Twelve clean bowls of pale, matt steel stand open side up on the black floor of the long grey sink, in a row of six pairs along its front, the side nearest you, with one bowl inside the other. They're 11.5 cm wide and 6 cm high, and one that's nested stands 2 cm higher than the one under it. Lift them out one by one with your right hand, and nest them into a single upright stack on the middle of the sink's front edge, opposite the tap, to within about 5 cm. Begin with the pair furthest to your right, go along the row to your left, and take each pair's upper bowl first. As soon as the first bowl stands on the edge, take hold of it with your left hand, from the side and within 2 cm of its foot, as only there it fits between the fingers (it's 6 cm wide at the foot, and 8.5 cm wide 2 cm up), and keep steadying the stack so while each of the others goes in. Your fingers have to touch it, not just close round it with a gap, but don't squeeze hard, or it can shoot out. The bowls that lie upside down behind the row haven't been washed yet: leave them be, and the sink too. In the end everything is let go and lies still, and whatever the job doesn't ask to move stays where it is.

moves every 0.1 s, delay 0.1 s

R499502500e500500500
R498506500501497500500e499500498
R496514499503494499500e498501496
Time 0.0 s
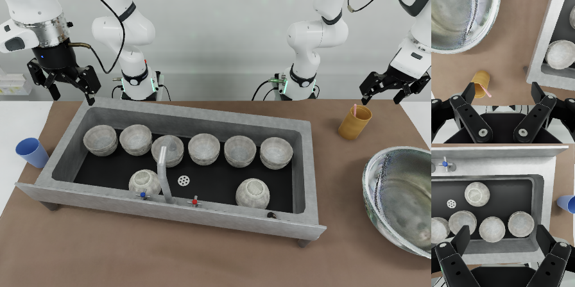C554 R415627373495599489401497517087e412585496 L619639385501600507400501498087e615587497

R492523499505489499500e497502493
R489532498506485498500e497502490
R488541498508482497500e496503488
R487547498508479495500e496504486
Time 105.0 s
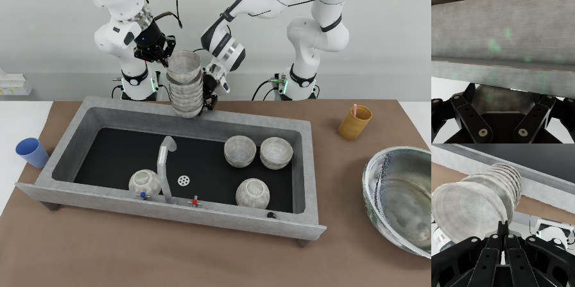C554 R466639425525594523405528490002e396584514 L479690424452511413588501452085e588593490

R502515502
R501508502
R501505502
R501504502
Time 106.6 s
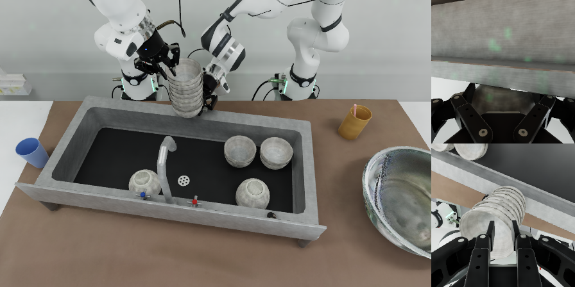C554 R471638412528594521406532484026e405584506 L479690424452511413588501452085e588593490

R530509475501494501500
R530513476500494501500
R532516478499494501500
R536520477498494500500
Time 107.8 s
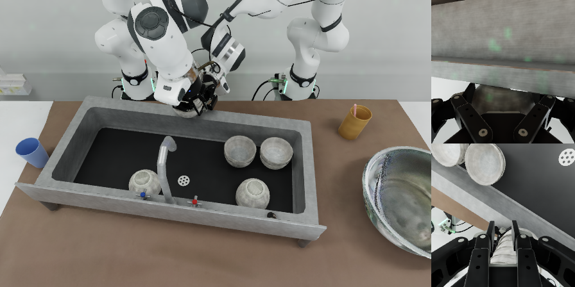C554 R494658396525594522410531468026e427589488 L479690424452511413588501452085e588593490

R529525485499495500500
R528529484499495500500
R527531483499495500500
R529535481499494500500
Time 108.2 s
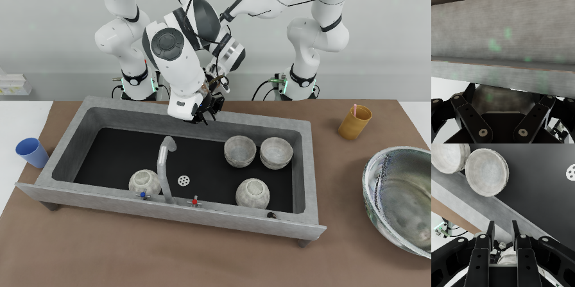C554 R500667392525594522412531464026e433592484 L479690424452511413588501452085e588593490

R524528485499495501500
R524531484499495501500
R523534483499495500500
R523536482499495499500
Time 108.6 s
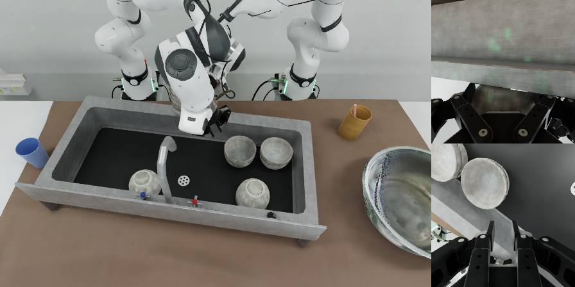C554 R505676388523595522414531459026e439596480 L479690424452511413588501452085e588593490

R519530485499496500500
R518528488500497500500
R517524491
R517521493500497499500
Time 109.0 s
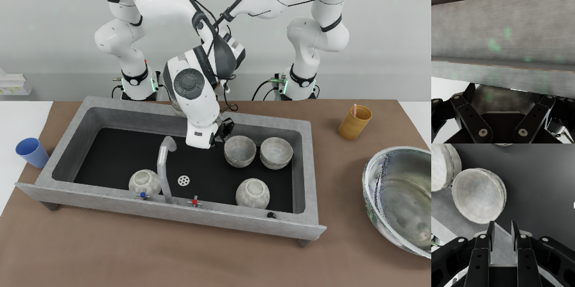C554 R508686384523595521415530456026e443600476 L479690424452511413588501452085e588593490

R516519494
R515516495
R514513497
R513511498
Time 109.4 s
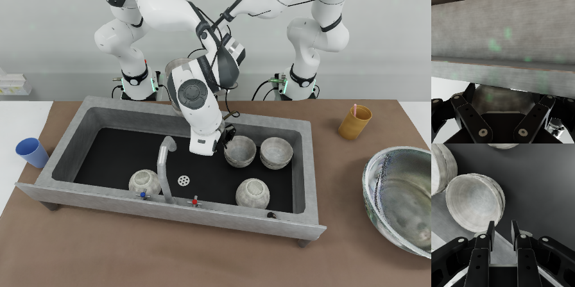C554 R509692383523595521416531455026e445602474 L479690424452511413588501452085e588593490

R513510499
R513510500
R513511500
R512510501
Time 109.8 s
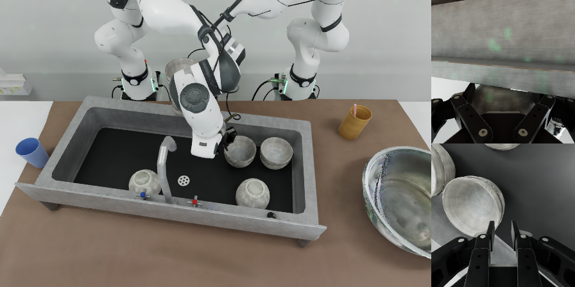C554 R510694382523595521416530455026e446603473 L479690424452511413588501452085e588593490

R511508501
R510505501
R510503501
R510502501
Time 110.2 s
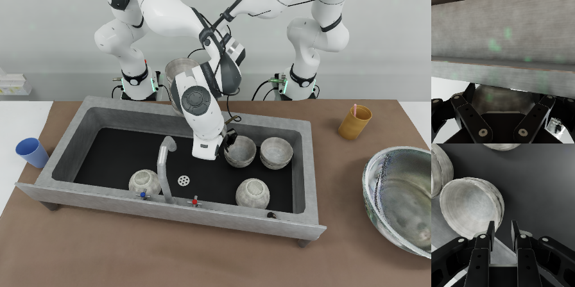C554 R511696382523595521416530455026e447604473 L479690424452511413588501452085e588593490

R509502500
R506502499
R504501498
R501500499
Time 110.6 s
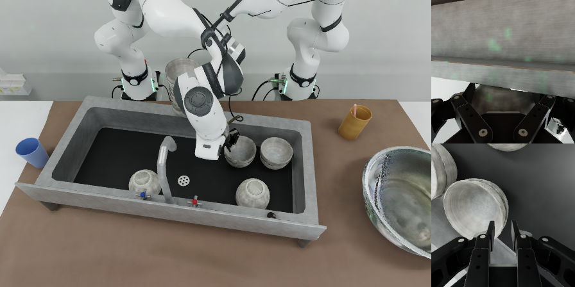C554 R513697383523595522417531454026e448605472 L479690424452511413588501452085e588593490

R500499500
hold
R499499501
R499499501
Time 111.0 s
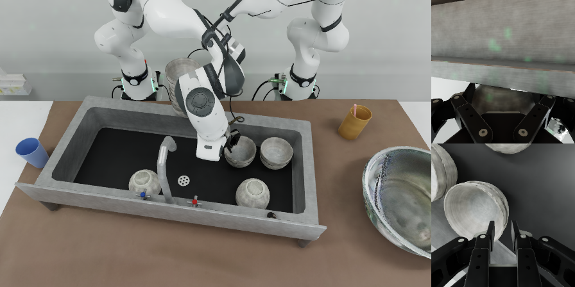C554 R514697382523595522417531454026e448605472 L479690424452511413588501452085e588593490

R498499501
R498499501
R498499501
R499499501
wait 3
R502510503
R504521505
R505525506
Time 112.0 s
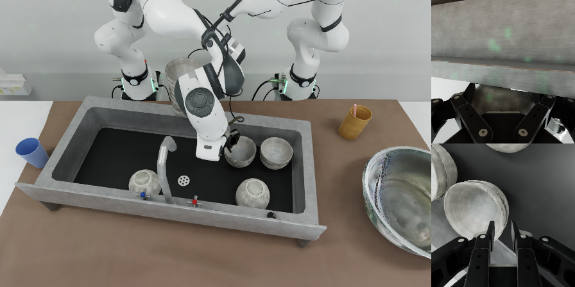C554 R513697383523595522417531454026e448605472 L479690424452511413588501452085e588593490

R506527506
R505520505
R504513504
R503506503
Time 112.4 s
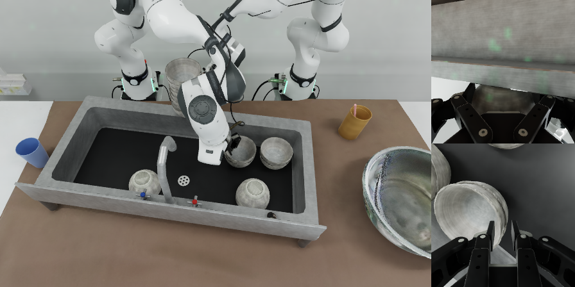C554 R514703384522595523416531455026e450607471 L479690424452511413588501452085e588593490

R502504502
R502503502
R501503503
R501501504499499500474
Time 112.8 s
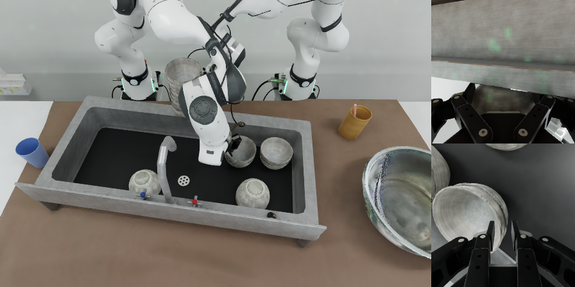C554 R515704383523595522416531455026e450607471 L479690424452511413588501452085e588593490

R500498504499499500474
R499492503500500500476
R498488502500500500492
R495474503500500500494
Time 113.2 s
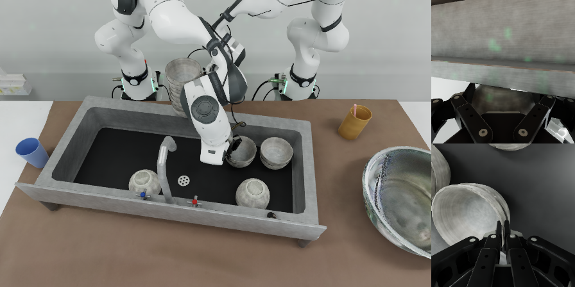C554 R516705384523595522417531454006e450607472 L479690424452511413588501452085e588593490

R493460505500500500494
R487440509500500500494
R481426513
R475417516
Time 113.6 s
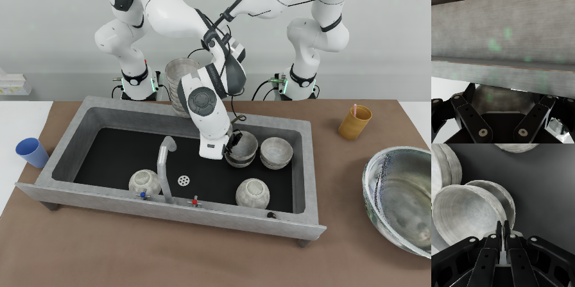C554 R516696385525594522418533453006e447604474 L479690424452511413588501452085e588593490

R472415518500501504494
R471417519500502505494
R471419519500502505494
R471421518500502505494
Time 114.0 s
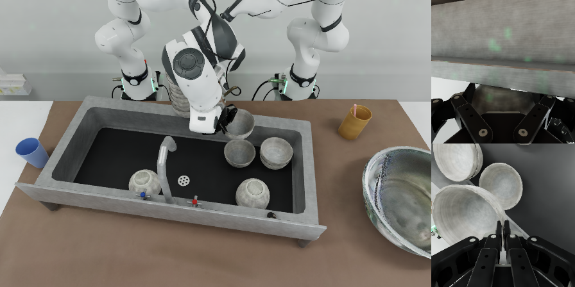C554 R510672390527594522419534453006e439596480 L479690424452511413588501452085e588593490

R471422517500502505494
R469423516500502505494
R467424516499502506494
R462426519499502506494
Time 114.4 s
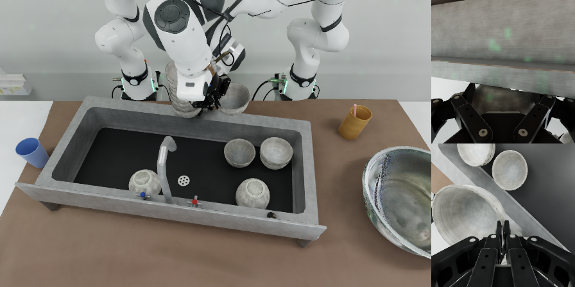C554 R504649396527593523420535452006e432591485 L479690424452511413588501452085e588593490

R459429522499503506494
R451438526499503506494
R445447530499504505494
R444464531499504505494
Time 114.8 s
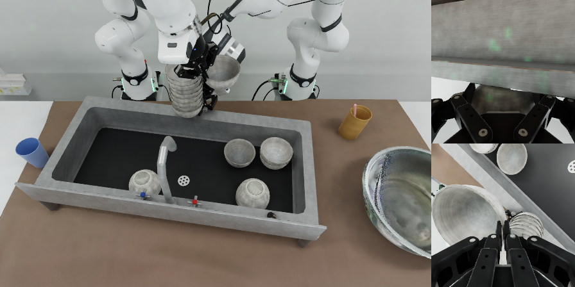C554 R494629403526594523420534451006e426588490 L479690424452511413588501452085e588593490

R446478532499504505494
R449490532500503504494
R461498526501503504494
R466503524501503504494
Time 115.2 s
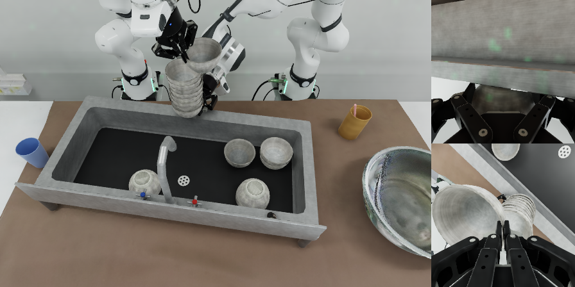C554 R481621410526594522419533452006e416585497 L479690424452511413588501452085e588593490

R469507521500503504494
R471508518499503504494
R474506516498503504494
R477504514498503504494
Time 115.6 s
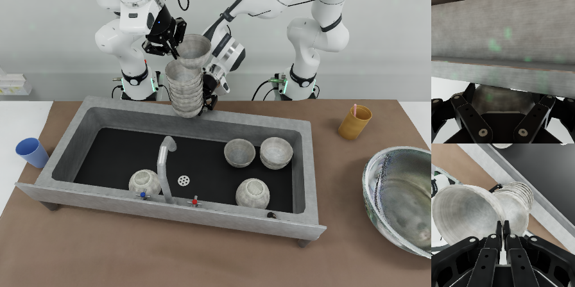C554 R475623416525594524419534452006e409584502 L479690424452511413588501452085e588593490

R481502510498504503494
R484502507498504503494
R484503504498504504494
R484504504498504504494
